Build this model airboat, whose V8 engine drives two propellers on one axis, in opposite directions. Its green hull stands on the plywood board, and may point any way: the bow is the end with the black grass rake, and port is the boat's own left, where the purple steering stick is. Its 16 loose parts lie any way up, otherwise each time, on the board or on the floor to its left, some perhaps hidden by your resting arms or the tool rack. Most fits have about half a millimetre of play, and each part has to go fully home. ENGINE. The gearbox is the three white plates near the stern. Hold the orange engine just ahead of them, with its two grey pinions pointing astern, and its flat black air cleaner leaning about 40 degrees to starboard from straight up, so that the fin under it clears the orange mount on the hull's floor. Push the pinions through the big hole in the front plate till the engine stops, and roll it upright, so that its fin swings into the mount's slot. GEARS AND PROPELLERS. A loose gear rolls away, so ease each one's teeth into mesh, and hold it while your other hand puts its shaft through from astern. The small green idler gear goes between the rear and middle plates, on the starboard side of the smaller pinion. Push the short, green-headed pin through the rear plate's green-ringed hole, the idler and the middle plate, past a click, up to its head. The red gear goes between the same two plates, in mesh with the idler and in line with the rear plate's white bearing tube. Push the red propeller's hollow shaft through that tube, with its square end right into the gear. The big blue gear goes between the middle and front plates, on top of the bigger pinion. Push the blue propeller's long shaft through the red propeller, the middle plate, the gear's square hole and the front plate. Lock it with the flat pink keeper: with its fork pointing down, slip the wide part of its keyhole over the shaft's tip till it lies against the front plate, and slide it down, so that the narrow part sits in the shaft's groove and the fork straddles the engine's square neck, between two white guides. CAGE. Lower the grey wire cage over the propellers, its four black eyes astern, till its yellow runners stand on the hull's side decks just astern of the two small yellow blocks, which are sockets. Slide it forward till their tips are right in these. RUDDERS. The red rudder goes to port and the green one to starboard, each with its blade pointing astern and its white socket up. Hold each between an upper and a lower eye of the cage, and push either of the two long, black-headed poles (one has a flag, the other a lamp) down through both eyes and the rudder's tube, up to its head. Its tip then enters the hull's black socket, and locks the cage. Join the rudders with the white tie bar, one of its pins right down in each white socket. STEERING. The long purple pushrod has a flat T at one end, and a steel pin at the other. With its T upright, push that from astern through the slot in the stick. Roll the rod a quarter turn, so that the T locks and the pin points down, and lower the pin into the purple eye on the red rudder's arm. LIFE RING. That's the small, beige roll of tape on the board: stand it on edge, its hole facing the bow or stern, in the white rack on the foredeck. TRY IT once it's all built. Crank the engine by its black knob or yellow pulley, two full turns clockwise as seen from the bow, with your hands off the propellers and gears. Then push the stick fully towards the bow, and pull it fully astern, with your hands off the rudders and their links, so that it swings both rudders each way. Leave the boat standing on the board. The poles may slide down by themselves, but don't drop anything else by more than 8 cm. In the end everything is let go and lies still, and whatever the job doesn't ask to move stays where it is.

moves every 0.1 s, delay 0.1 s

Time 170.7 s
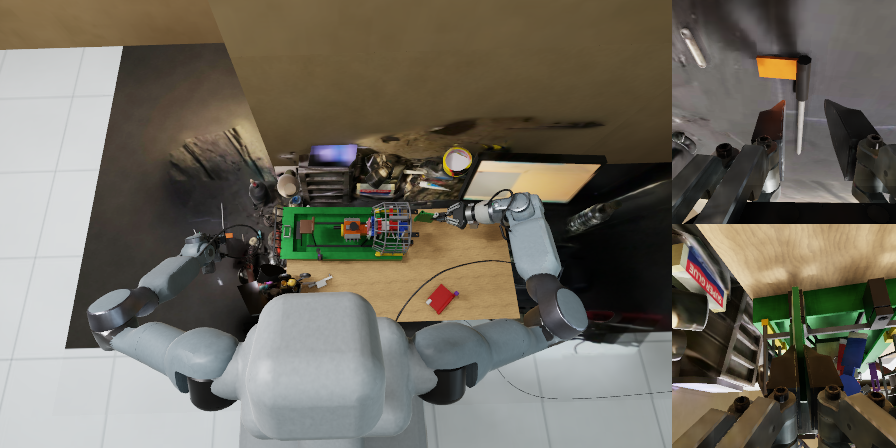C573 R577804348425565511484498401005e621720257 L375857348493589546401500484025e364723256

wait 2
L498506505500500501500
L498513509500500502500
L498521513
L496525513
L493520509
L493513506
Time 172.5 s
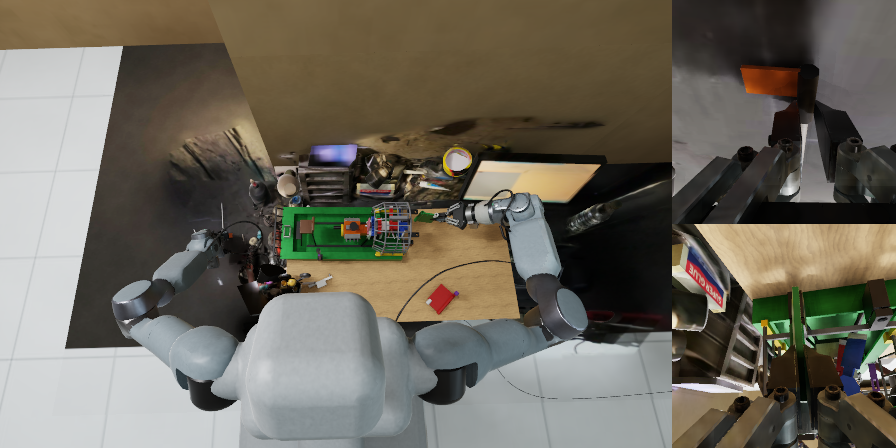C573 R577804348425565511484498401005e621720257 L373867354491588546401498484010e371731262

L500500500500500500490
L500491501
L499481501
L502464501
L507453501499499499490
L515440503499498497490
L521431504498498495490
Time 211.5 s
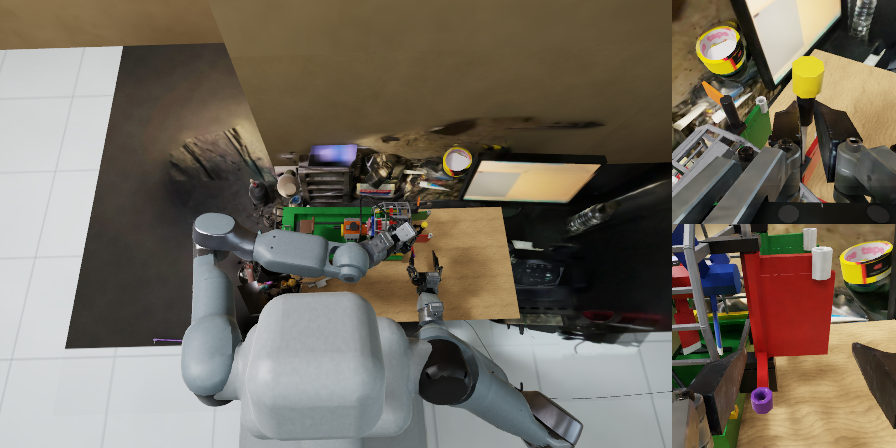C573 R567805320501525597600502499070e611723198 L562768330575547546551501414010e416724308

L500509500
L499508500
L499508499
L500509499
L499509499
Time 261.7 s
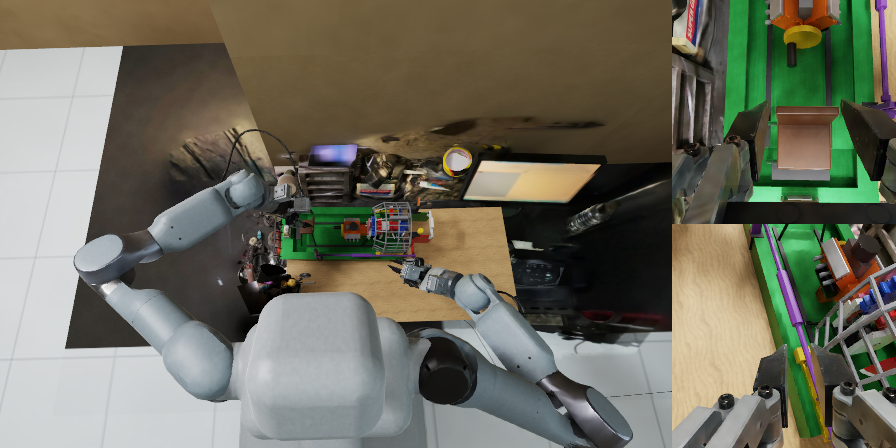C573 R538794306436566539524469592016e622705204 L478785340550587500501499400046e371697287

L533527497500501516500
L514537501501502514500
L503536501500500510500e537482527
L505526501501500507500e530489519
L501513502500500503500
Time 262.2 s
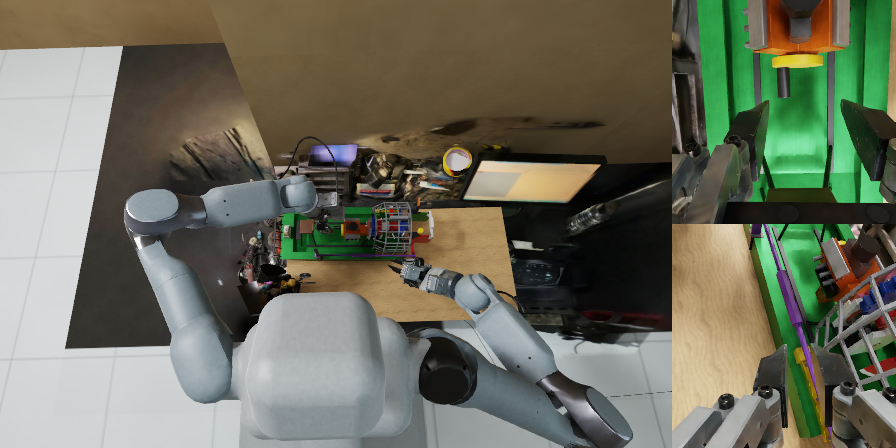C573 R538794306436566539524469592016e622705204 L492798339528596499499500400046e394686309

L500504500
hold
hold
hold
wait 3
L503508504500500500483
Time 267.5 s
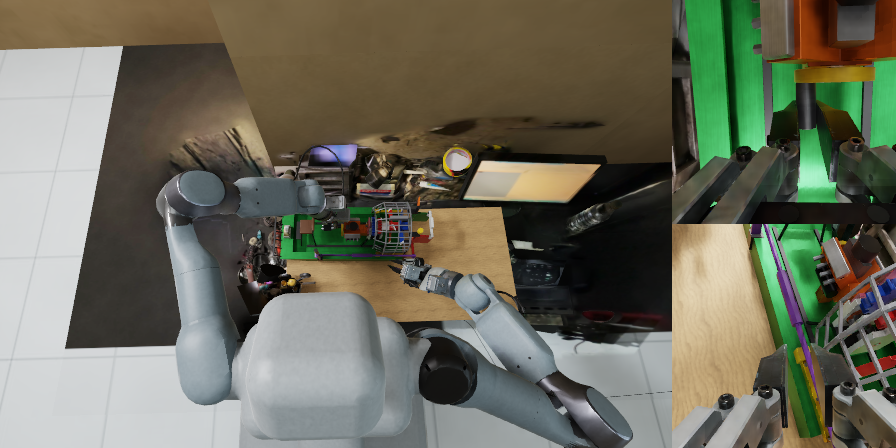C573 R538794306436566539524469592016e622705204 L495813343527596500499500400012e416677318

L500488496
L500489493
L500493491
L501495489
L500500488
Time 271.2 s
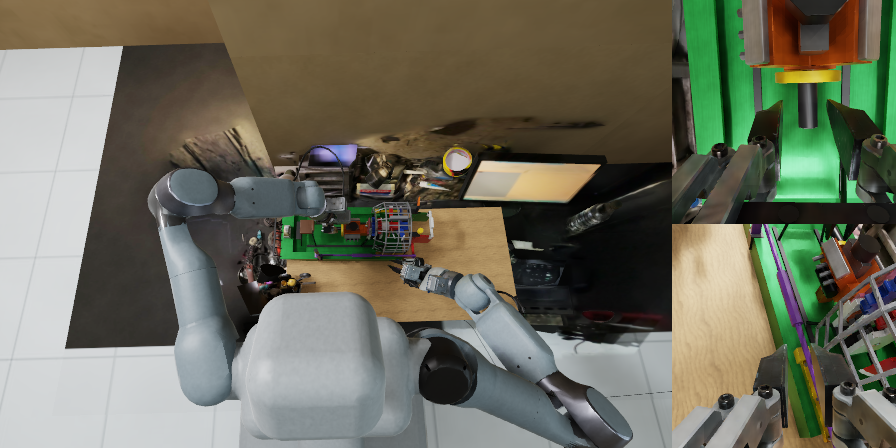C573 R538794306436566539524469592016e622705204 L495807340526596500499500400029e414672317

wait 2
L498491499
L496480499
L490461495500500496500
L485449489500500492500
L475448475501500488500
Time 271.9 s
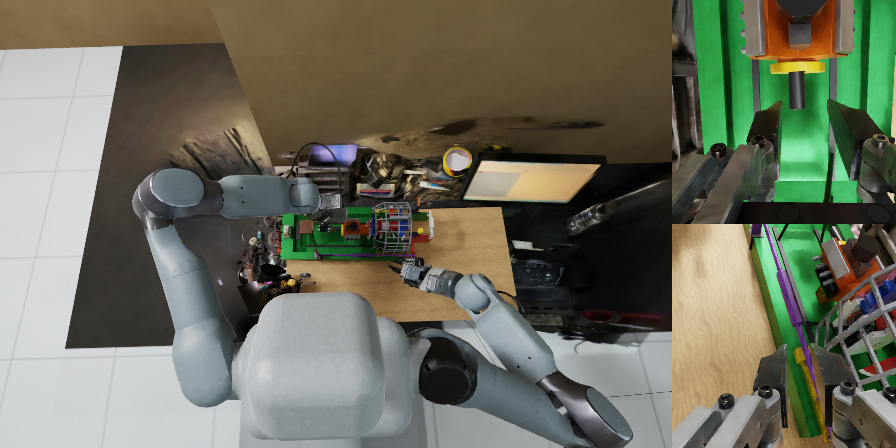C573 R538794306436566539524469592016e622705204 L492797338530595500500500400029e406666312

L469453461501501485500
L466477452499501487500
L468496452499501489500
L475504461499500493500
L483503473499499495500
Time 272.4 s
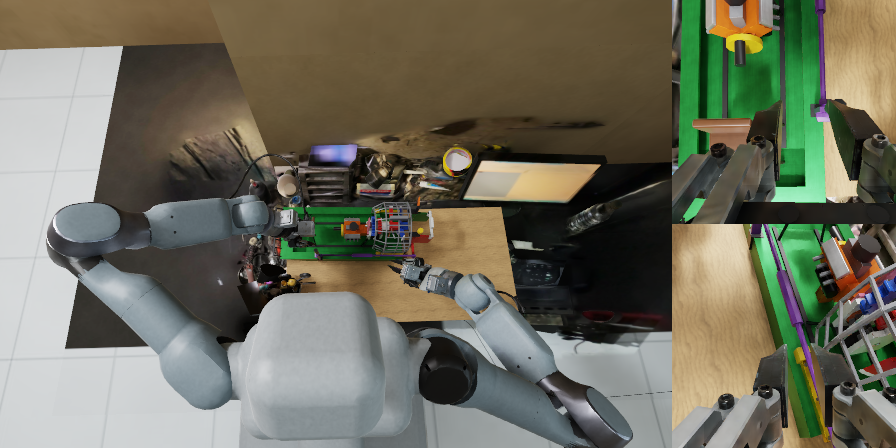C573 R538794306436566539524469592016e622705204 L476783321550587501499501400029e377660291

L494500488
L497501496
hold
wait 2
L504506500
L508512500
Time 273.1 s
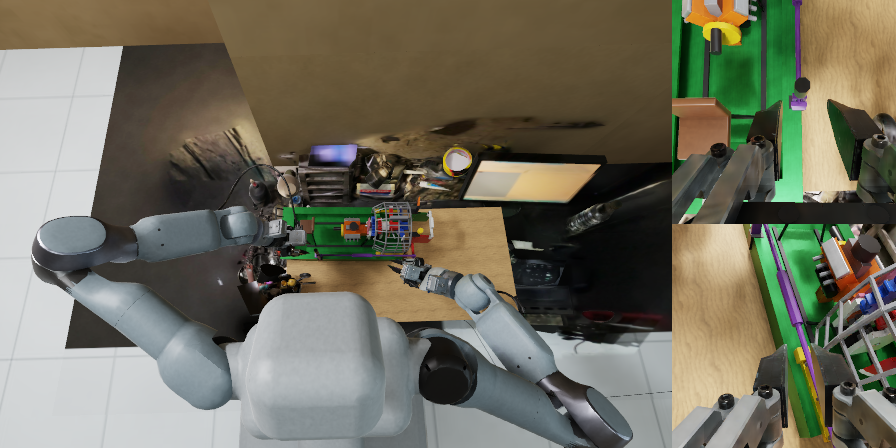C573 R538794306436566539524469592016e622705204 L473784316553585501500501400029e372662286

L512519499
L514522501
L511517500
L507511500
L503505501
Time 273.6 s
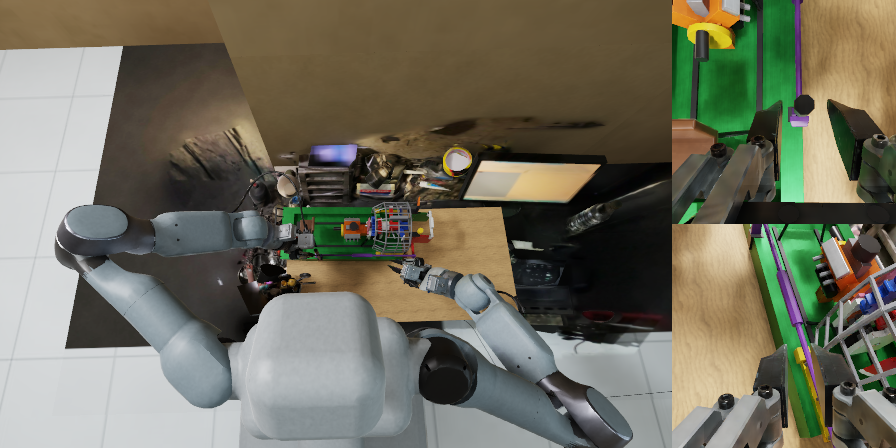C573 R538794306436566539524469592016e622705204 L479792316553585500500501400029e377666293

L501502500
hold
hold
L501500500500501500477
L501500500500501499477
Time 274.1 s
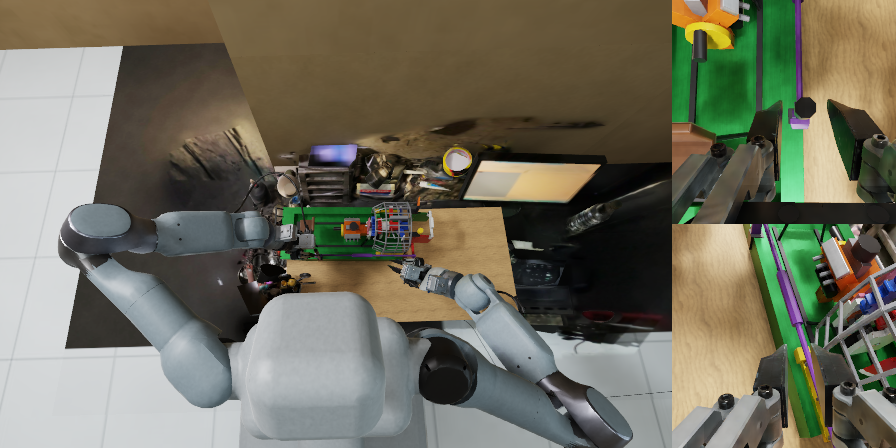C573 R538794306436566539524469592016e622705204 L479793316553585500499501400026e377667294

L500500500500500500485
L500500500499500500495
L500500500500500500495
L500500500500500500495
hold
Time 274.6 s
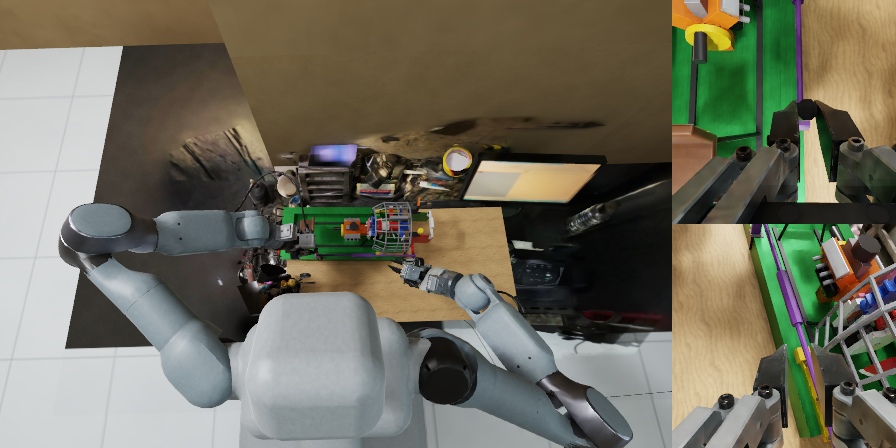C573 R538794306436566539524469592016e622705204 L479793316553585500499501400012e377667293

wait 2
L493501500500500498490
L487502499500500496490
L479505500499500494490
L474507500499500492490
L476508500500499493490e480513477
L481508500500499495490e485512482
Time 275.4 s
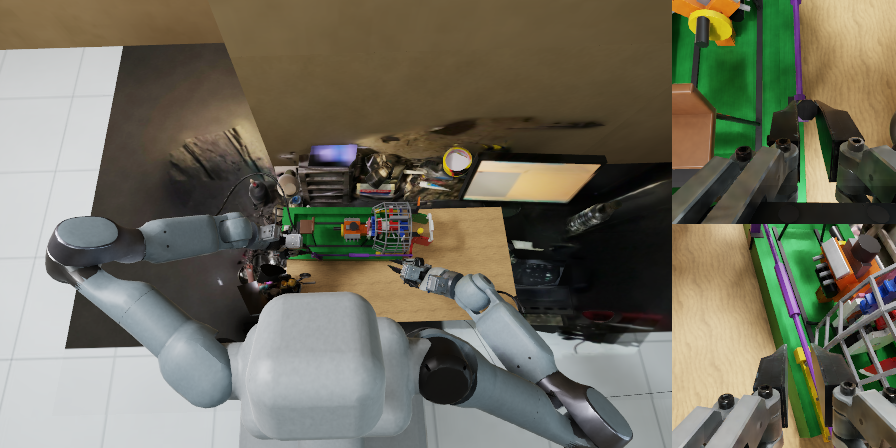C573 R538794306436566539524469592016e622705204 L472794316562578500498501400012e371670287

L490505500
L495503500
L496503500
L496503500
L496503500
L496503500
L496503500
L496503500
L502500500500500503490
L509497500500500505490
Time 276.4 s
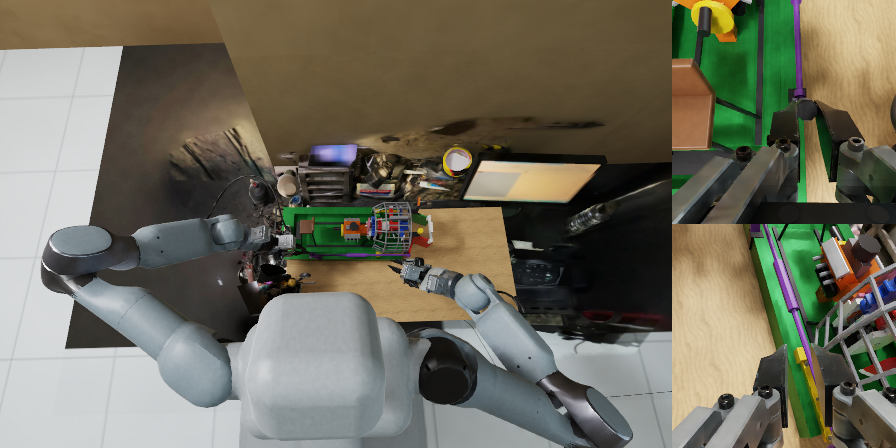C573 R538794306436566539524469592016e622705204 L469795316565576500499501400012e368672284

L518495500500500507490
L523495500500500509490
L525496500500501510490
L525497500500501509490
L526500500500501509490e523503524
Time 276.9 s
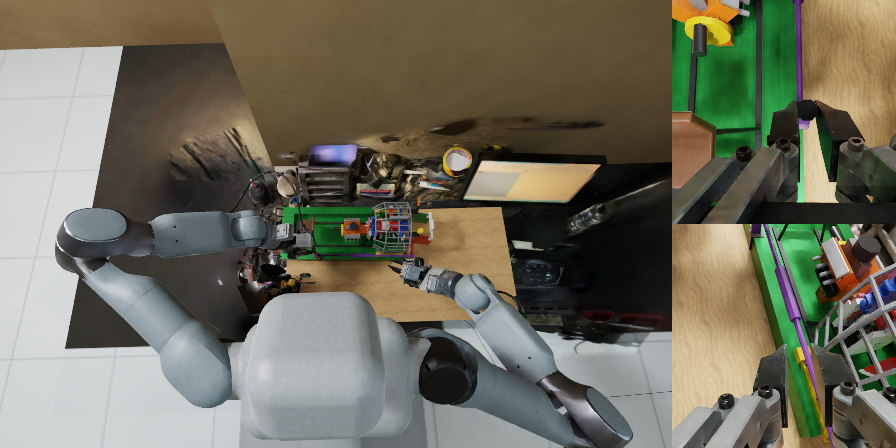C573 R538794306436566539524469592016e622705204 L478793316553585500499500400012e376669293

L526501500500500509490e525505525
L527503500501500508490
L526505500501501508490
L522506500500501507490
L519506500500500506490e538492522
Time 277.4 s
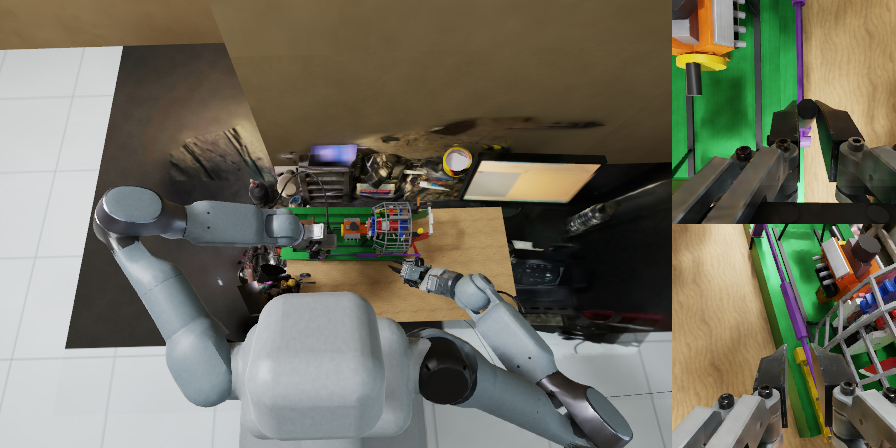C573 R538794306436566539524469592016e622705204 L491795316538593500499500400012e391669305

L511504500e525490513
L504501500
L504500500
L504500500
L504500500
L504500500
L504500500
L504501500
R502500499 L500499500500501498522
R503499498 L496497500500501497522
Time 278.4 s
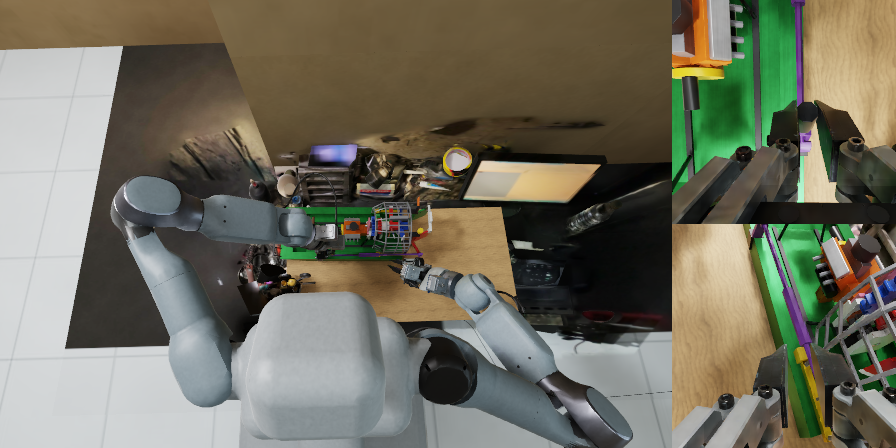C573 R538794306436566539524469592016e621705203 L494796316534594500499500400013e399667310

R506497495 L494498500500500498518
R509495494 L496499499500499498506e505487499
R512492491 L497494499e507481499
R514490490 L492489501
R515490489 L490476500
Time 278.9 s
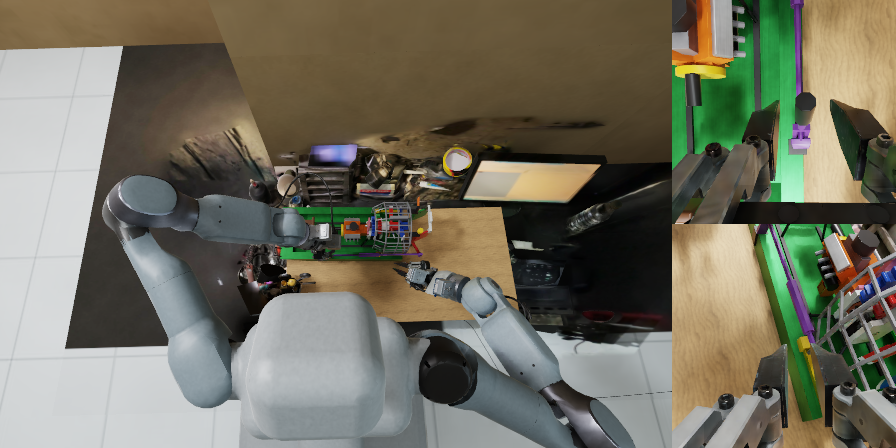C573 R542792302436567539524469592016e619702198 L492794316537593500499501400033e397661307

R515490489 L486466499
R515490489 L475458500
R514491490 L463456498e471461458
R510493493 L467465499e478467462
R506495496 L475474500
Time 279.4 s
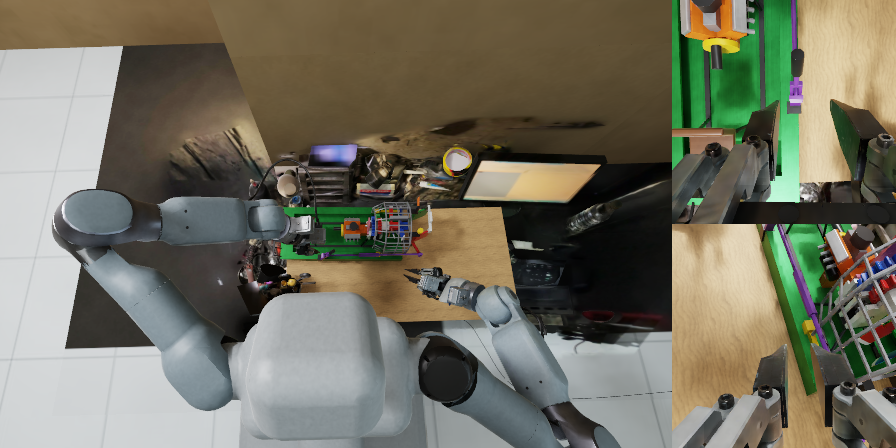C573 R550787297436567539524469592016e615699189 L480776315537593500499500400033e387648295

R502497498 L487487499
L496496500
hold
hold
hold
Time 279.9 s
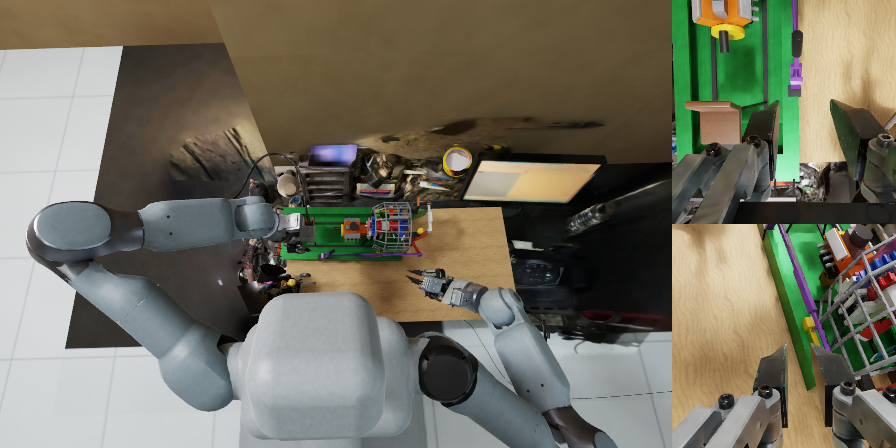C573 R551787296436567539524469592016e614698187 L475771315537593500500501400033e383643288

hold
hold
hold
hold
hold
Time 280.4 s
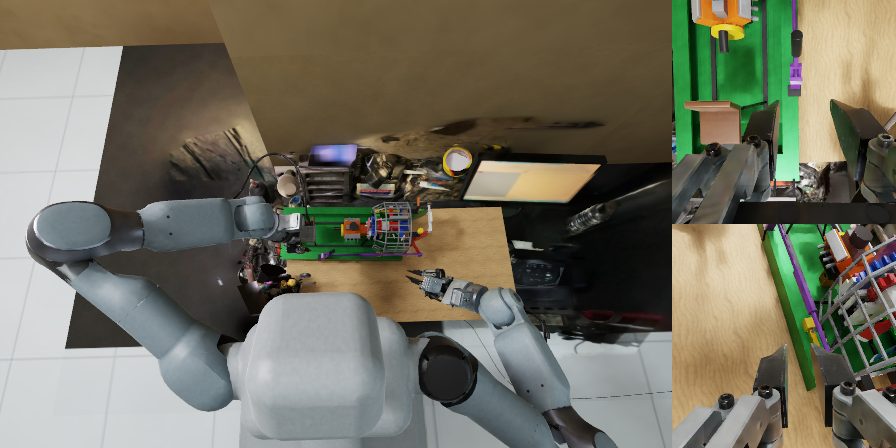C573 R551786296436566539524469592016e614698187 L475771315537593500499501400033e383643288

hold
hold
hold
hold
hold
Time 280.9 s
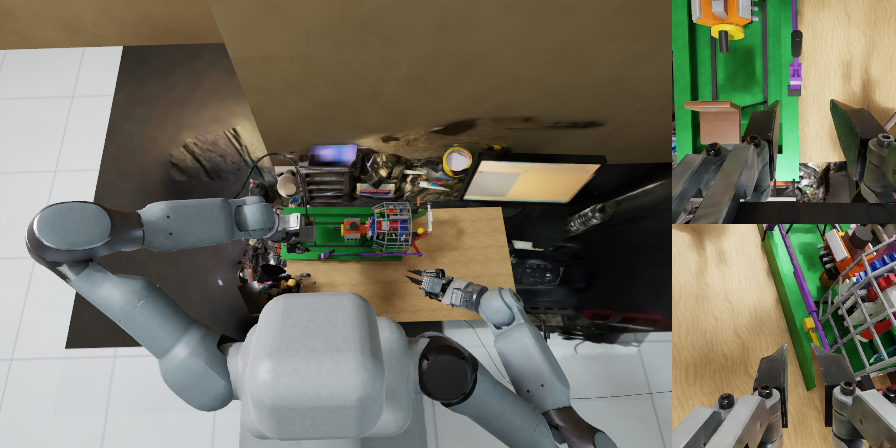C573 R550786296436566539524469592016e614698187 L475771315537593500499501400033e383643288

done
